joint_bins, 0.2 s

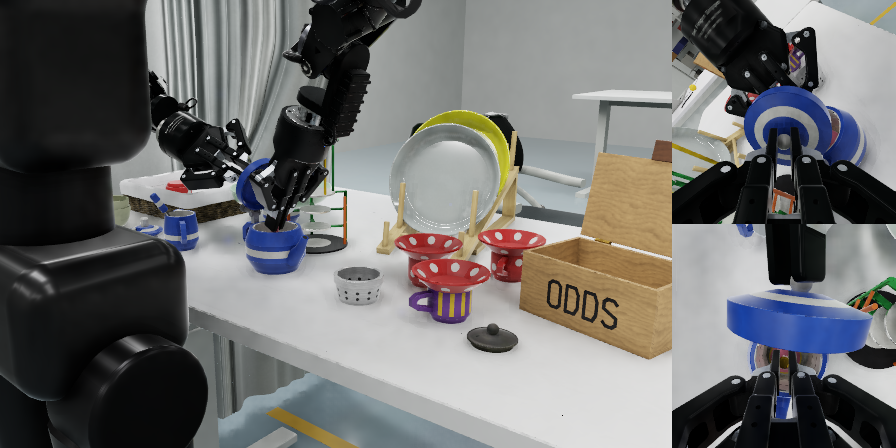R joints 64 -9 -8 72 47 -28 -22, 300 0 72, -1 42 -91, 100 0 -1, 10. L joints -54 30 20 -60 2 -56 -26, 307 64 131, 5 -96 -29, -73 16 -66, 13. Camera -315 -654 304, 73 64 -26, 66 -75 0

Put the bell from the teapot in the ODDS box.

140 115 135 150 135 115 126 0 128 128 128 128 128 128 128 19
